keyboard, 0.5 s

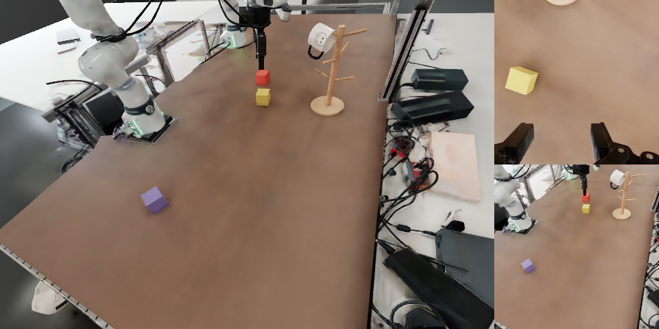R 1 371 816, -6 100 3, 9 3 -100, 64. Camera 642, -9 75 65, 99 12 0

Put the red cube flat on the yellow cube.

> d3 f57 w134 q25 l2
